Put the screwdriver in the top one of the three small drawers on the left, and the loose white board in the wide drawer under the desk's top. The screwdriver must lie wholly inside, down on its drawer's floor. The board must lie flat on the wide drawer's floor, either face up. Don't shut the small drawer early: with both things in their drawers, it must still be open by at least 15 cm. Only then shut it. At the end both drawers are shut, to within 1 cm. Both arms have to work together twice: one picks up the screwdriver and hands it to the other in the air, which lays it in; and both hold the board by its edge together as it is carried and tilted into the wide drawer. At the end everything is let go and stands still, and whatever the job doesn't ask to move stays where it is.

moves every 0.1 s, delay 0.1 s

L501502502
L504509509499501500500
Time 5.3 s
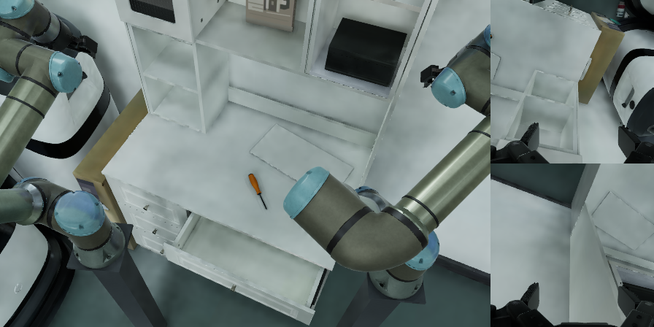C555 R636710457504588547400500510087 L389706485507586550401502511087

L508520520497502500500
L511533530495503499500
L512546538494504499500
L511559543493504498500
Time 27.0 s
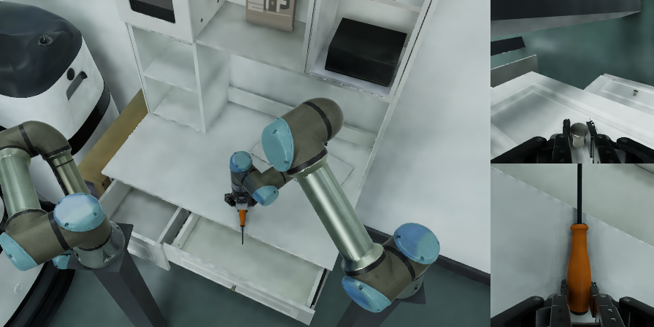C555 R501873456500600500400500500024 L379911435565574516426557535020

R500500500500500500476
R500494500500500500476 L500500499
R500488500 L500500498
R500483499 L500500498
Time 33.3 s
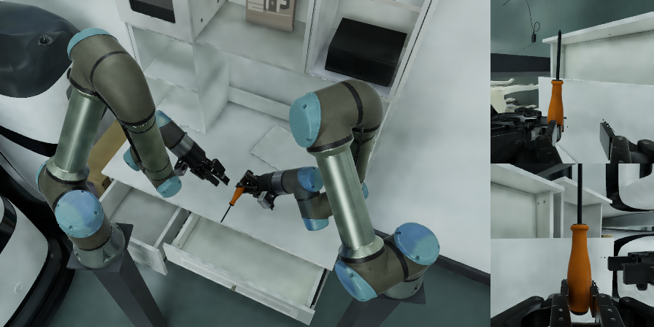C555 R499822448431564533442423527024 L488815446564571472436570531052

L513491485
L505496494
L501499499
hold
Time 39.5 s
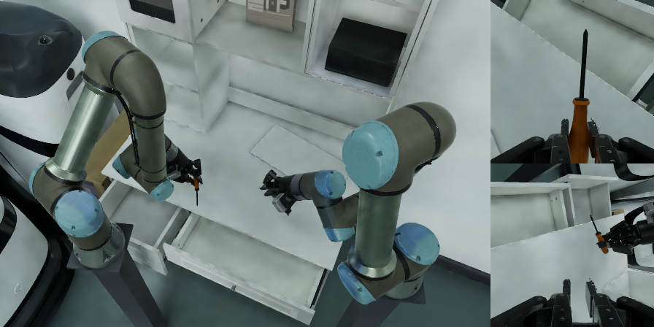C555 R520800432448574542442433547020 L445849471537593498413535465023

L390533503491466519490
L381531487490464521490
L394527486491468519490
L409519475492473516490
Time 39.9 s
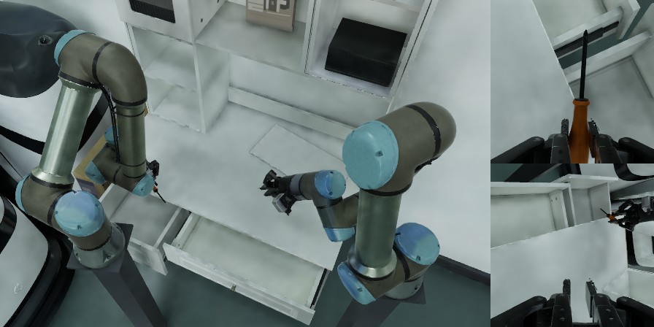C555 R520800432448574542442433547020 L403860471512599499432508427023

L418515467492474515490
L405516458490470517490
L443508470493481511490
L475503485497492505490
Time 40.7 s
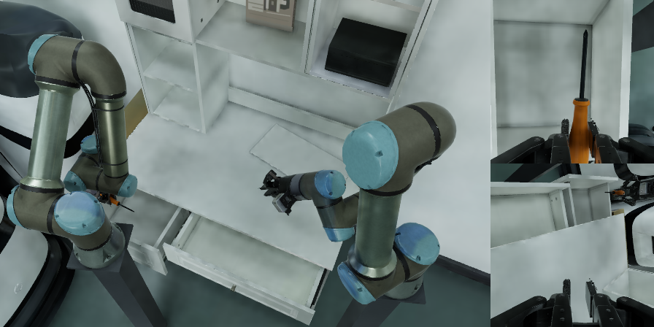C555 R520800432448574542442433547020 L374865460495599491457490410023

L500504501
L501515506
L503532513
L504549516
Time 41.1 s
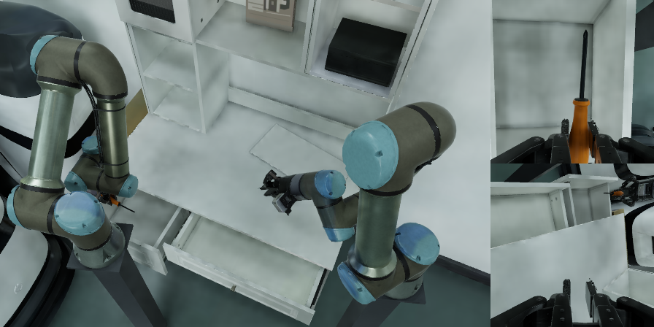C555 R520800432448574542442433547020 L375870462495599491457490410023

L504563515
L503573511
L501579505
L500581497
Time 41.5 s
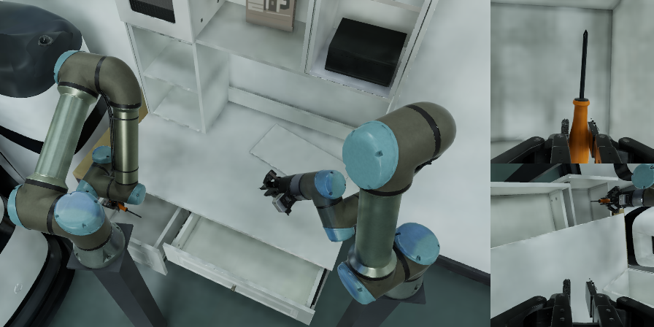C555 R520800432448574542442433547020 L376895466495599491458490410023

L498577490
L497567486
L497552486
L498533489
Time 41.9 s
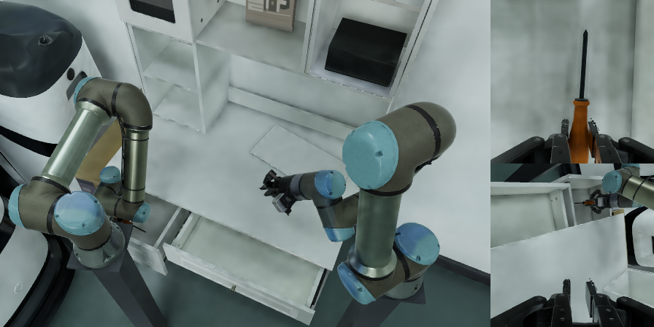C555 R520800432448574542442433547020 L375919462495599491458490410023

L499515495
L500504499
hold
hold
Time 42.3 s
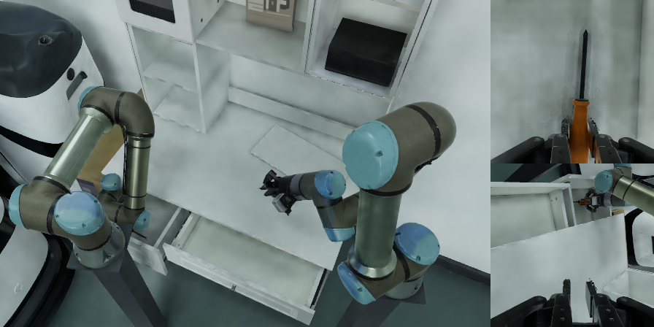C555 R520800432448574542442433547020 L375923461495599491458490410023

hold
L500501500
L500502500
L500502500
hold
L500501499
L500501499
L500502500
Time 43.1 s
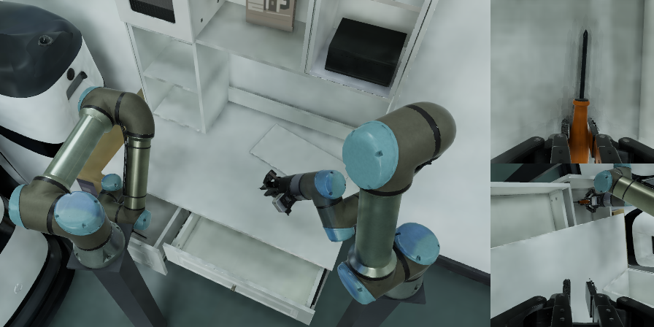C555 R520800432448574542442433547020 L375924461495599491458490410023

hold
hold
L500501499
hold
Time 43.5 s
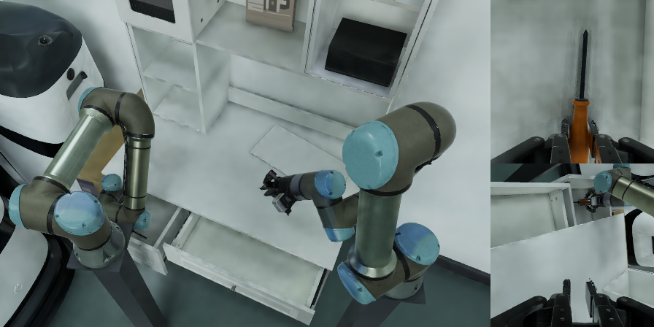C555 R520800432448574542442433547020 L375924461495599491458490410023

L500502499
hold
L500502500
hold
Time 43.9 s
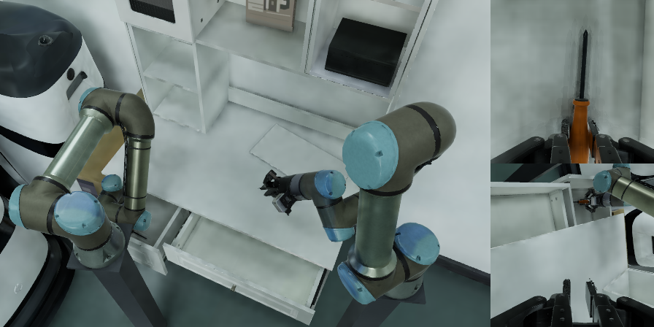C555 R520800432448574542442433547020 L375925461495599491458490410023

L500501500
L500501500
L500501500
L500502501
hold
L500502500
L500500500
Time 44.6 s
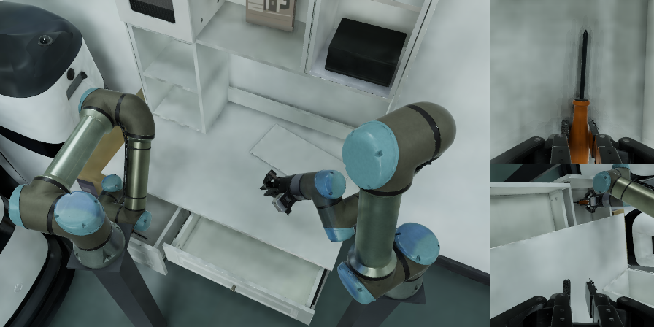C555 R520800432448574542442433547020 L375925461495599491457490410023

hold
L500499500
L500498500
L500497500
L500497501
L500498501
R498505499499500499500
R493520495496499496500
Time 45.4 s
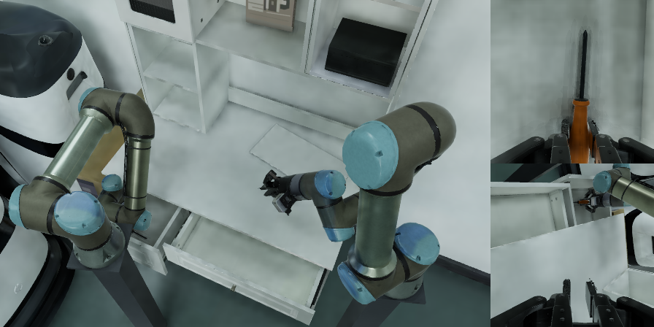C555 R520800432448574542442433547020 L375925461495599491457490410023

R486541488491497493500
R480563479488495489500
R479581469485493485500
R481595458485492481500
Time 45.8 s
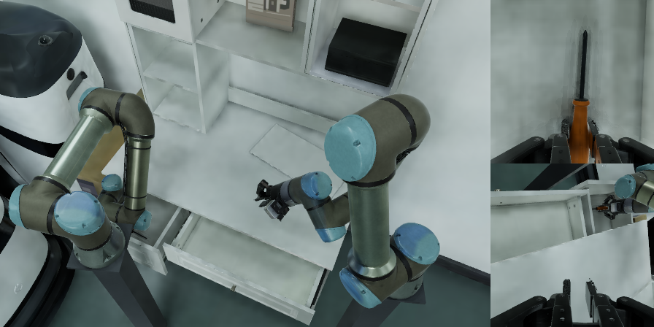C555 R514820426456585529433447552020 L375925461495599491457490410023

R488604449485491478500
R497608442487490477500
R507606439489490477500
R516598440491491478500
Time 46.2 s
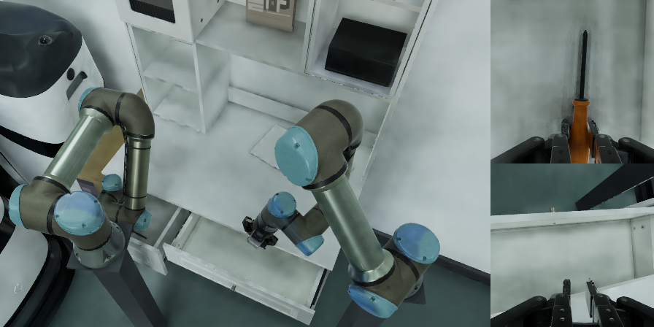C555 R511858407479598508416478550020 L375925461495599491457490410023

R520583446493492481500
R521564457495493485500
R515540473498495491500
R508518488499498496500
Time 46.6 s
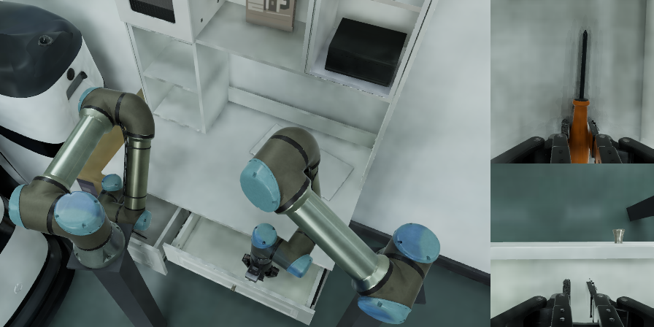C555 R517883390499600500410499543020 L375925461495599491457490410023

R502504497
hold
hold
hold
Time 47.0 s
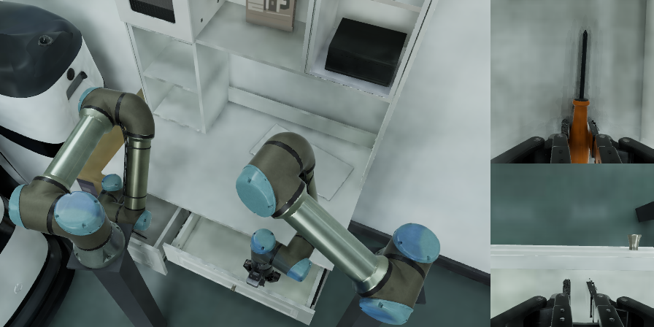C555 R518884389500600500410500543020 L375925461495599491457490410023

R497500494 L500500500500500500521
R495500489 L500500500500500500521
R492500484 L500500500500500500521
R492499485 L500500500500500500514
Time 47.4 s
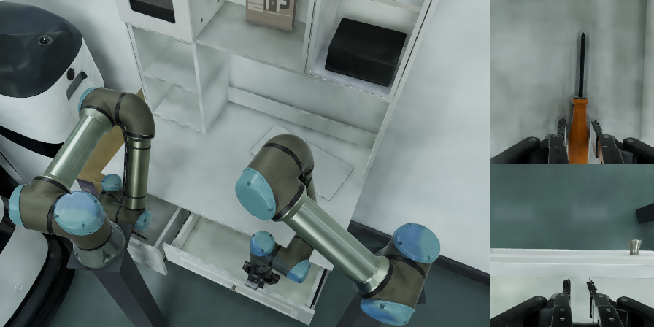C555 R517885386500600500410500543020 L375925461495599491457490410043

R492499485
R493499488
R493500487
R493499487
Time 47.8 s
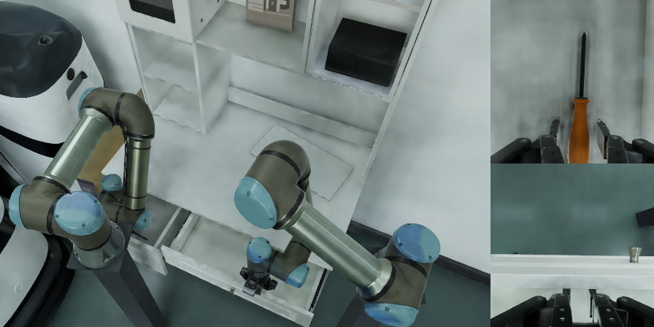C555 R515884382500600500410500543020 L375925461495599491457490410044

R492499484
R492499485
R492500484
R493500488 L500499500
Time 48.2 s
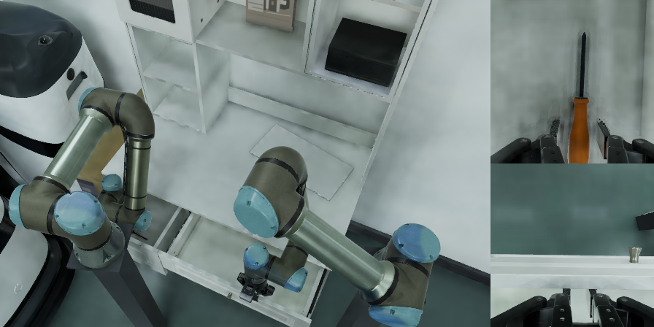C555 R512884377500600500410500543020 L375925461495599491457490410044

R496499493
R498499498 L500498500
R499484501500500500505 L500477500
R500471501500500500505 L500455500
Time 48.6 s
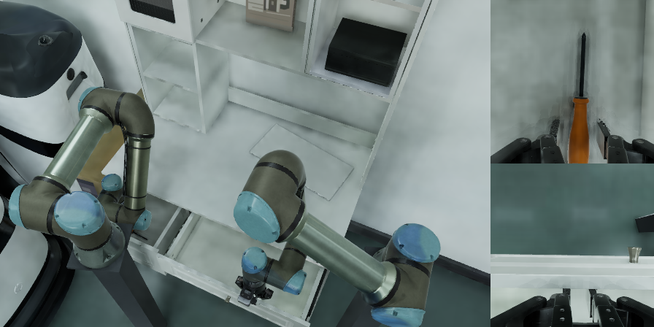C555 R511884374500600500410500543020 L375923461495599491457490410044

R501459504500508500505 L500438500500500500540
R502460507501517500500 L500438501500500500540
R503459511501523500521 L500437500500500500540
R504459512500523500521 L500437500500500500530
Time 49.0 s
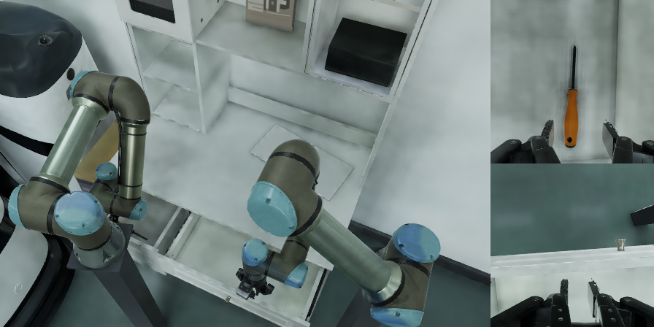C555 R512869376500600500418500557026 L375900461495599491458489410071

R506459515500523500519 L500437500500500500517
R506460516500524500506 L501437501
R508460520500523500500 L501437501
R508460522500523500500 L500437500
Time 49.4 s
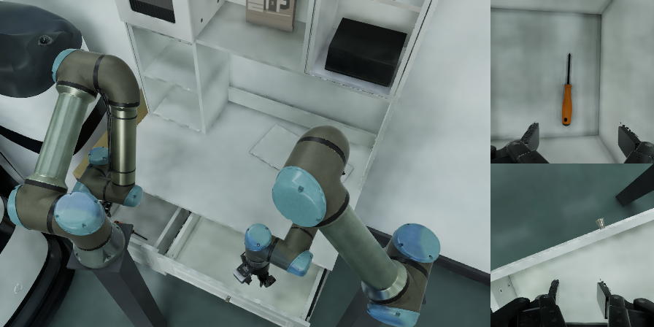C555 R515855382501600500438500578045 L375877461495599490458489410087

R506474515500515501500 L500460500
R502488507500507501500 L500482500
hold
hold
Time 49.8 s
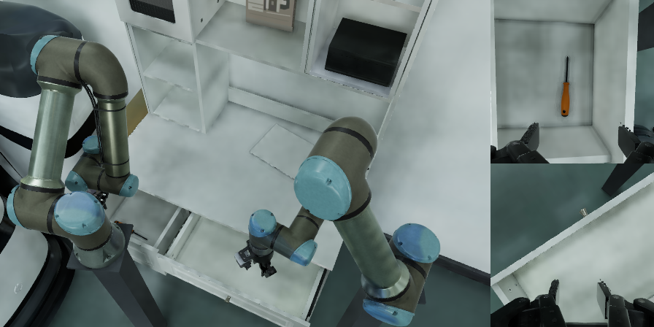C555 R516848386500600500448500586045 L375867461495599491458489410087

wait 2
R500501500501500499500
R502506499503502498500
R506512499506504497500
R510518498510507496500
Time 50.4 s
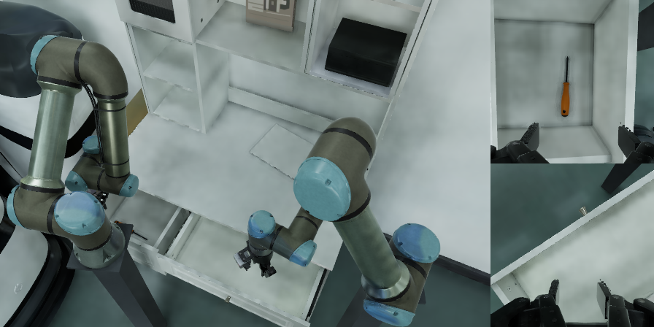C555 R517850386502600503450498587045 L375867461495599491458489410087

R513521498513508496500
R515524497516510496500
R517525498519511497500
R518524498522513499500
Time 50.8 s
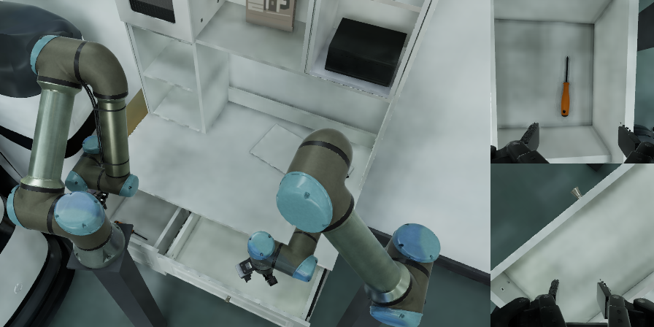C555 R522858385508597521460484590045 L375867461495599491458489410087

R519521499524513502500
R519518499525513506500
R520514499526512509500
R520509499526511513500
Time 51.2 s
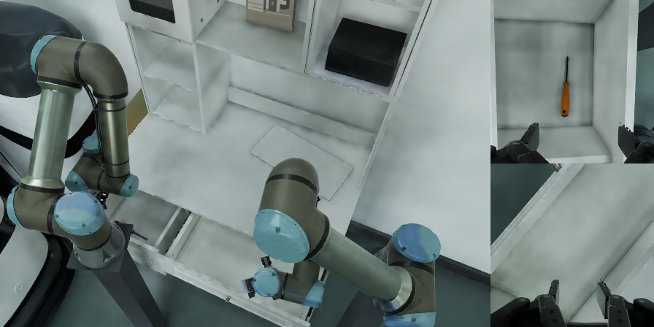C555 R528864385510589545474458587045 L375867461495599491458489410087

R519503499526509515500
R519499498524508518500
R517495497522506519500
R517493497519505520500
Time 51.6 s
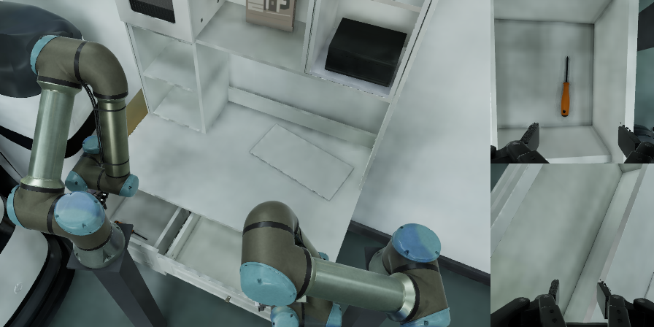C555 R534865384502571571495430571045 L375867461495599491458489410087

R515490497517503520500
R514490497514502519500
R511490497511501516500
R509492498508500512500
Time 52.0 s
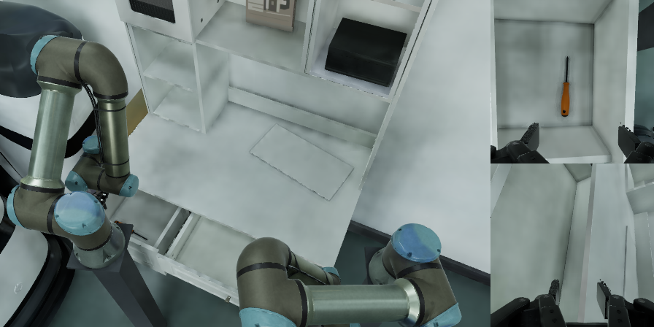C555 R540861383489552585518417553045 L375867461495599491458489410087

R505495498505500507500
R503498499502500503500
hold
hold
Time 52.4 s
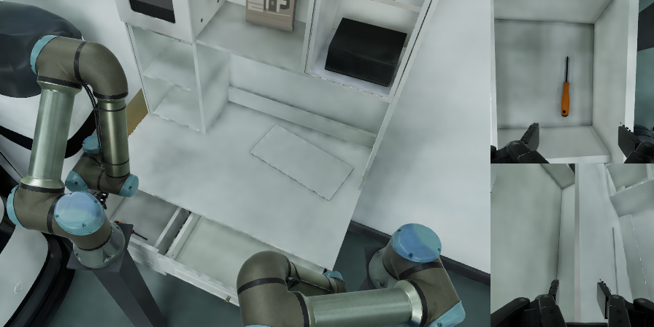C555 R542859382486547587523416549045 L375867461495599491458489410087

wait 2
L505502508501502500500
L519507529502509500500
L541513558505518500500
L569516584507528501500
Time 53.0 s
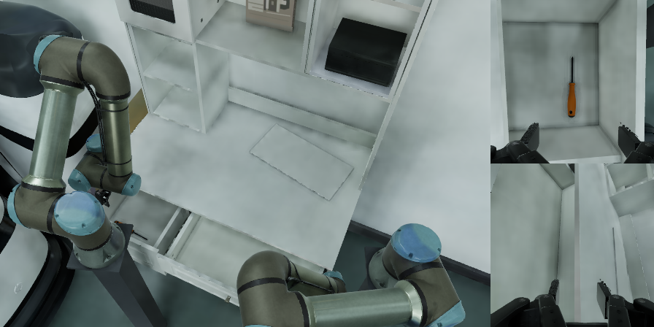C555 R542859382486547587523416549045 L381869470495600494449492414087

L599514598509534501500
L630508602510539501500
L591503563507526500500
L607497555507527500500
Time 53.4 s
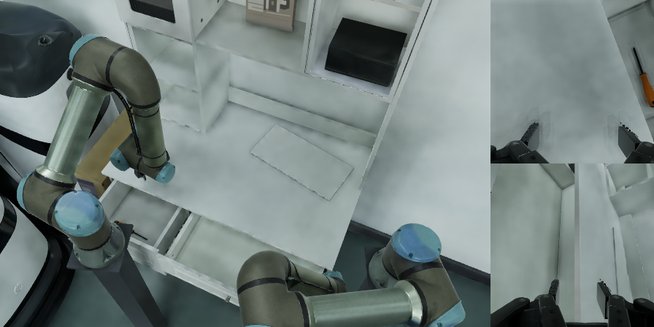C555 R542859382486547587523416549045 L422872503495600508417500444087

L631491548508531500500
L620491543507527500500
L617487524507526499500
L625482513507526499500
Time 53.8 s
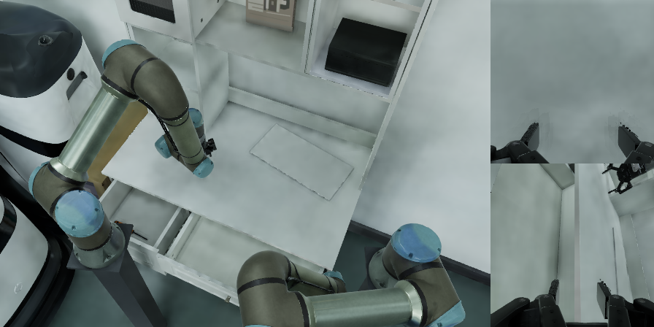C555 R542859382486547587523416549045 L458870514498599517405504470087

L613483512507523499500
L593483499505518500500
L578484494504515500500
L582483492504516499500
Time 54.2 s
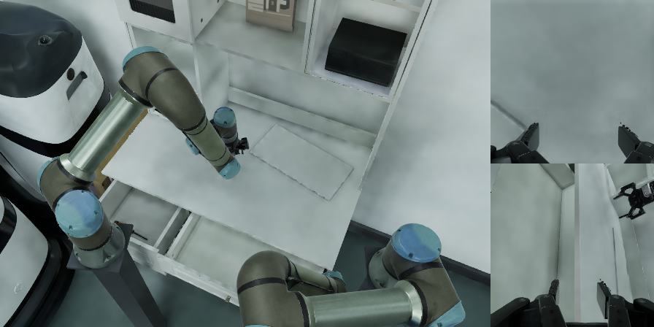C555 R542859382486547587523416549045 L501862515506597524400507500087

L534493496502507500500
L507499499
hold
hold
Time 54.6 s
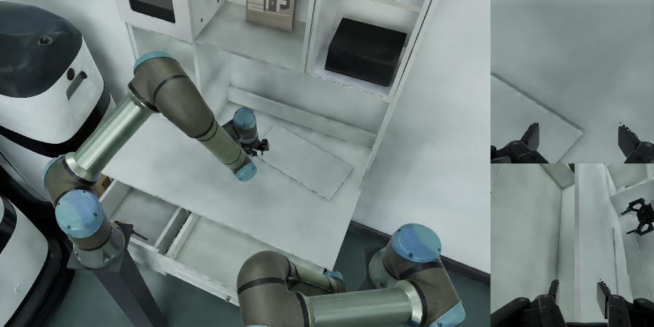C555 R542859382486547587523416549045 L510861514508596525400507506087

hold
L503501502
L512503507501502500500
L527506514501505500500
L541509520502508499500
L552511525503510499500
L560512528504512499500
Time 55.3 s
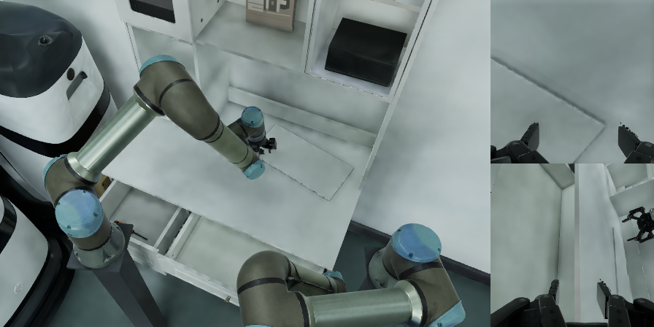C555 R542859382486547587523416549045 L523863520511596527401507515087

L566512531504514500500
L569512532504515500500
L569512530505515500500
L567512527505515500500
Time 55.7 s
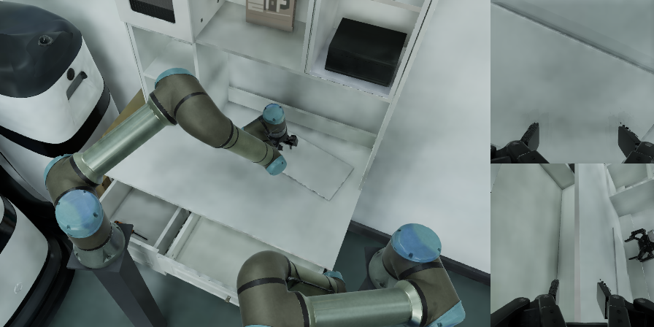C555 R542859382486547587523416549045 L547867531517594530406506533087

L564511524506516500500
L559509522506515500500
L553507517505514500500
L545505514505513501500
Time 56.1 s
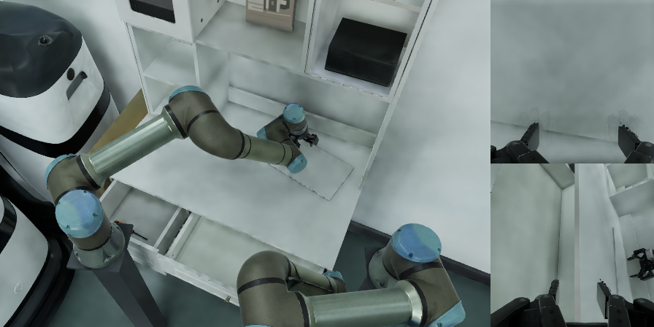C555 R542859382486547587523416549045 L567871538522592532413504548087

L537504511504512501500
L529503508504510500500
L521502505503507500500
L513502502502504500500
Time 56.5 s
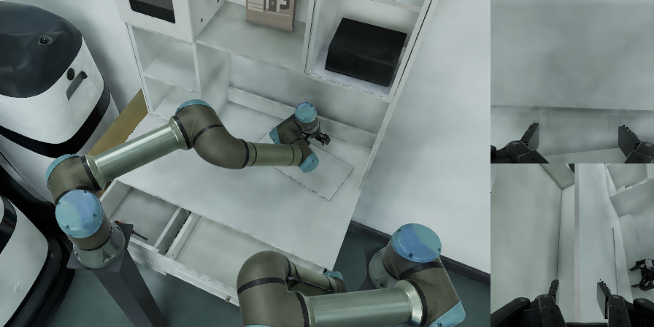C555 R542859382486547587523416549045 L581872541527590534421501561087

L506501500
hold
hold
hold
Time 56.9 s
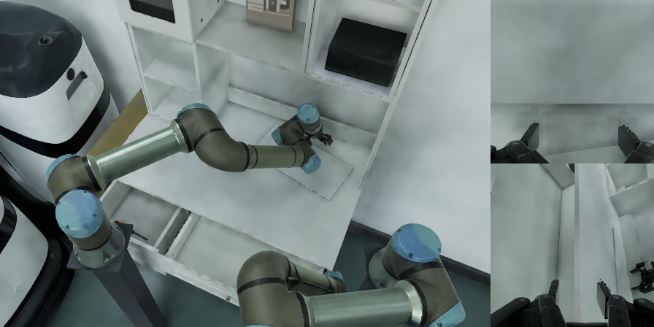C555 R542859382486547587523416549045 L583872541527590534422500562087

hold
L500501500
L500502500
L500502500
L500503500
L501503500
L501504500
L500504500
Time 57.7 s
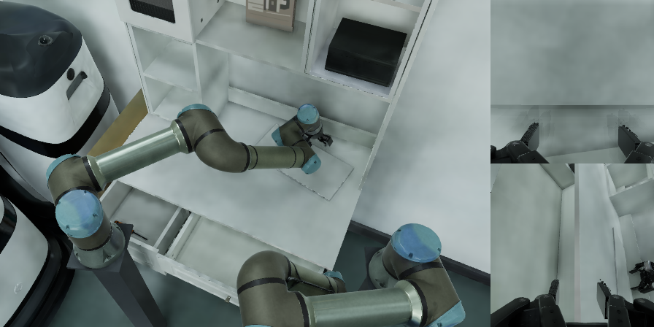C555 R542859382486547587523416549045 L583873541527590534422500562087

L499503500
hold
L500502500
L500502500
L500502501
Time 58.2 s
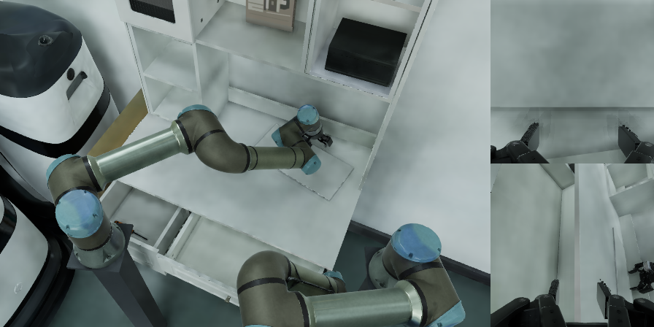C555 R542859382486547587523416549045 L583874541527590534422500562087

L500502500
hold
L499502500
hold
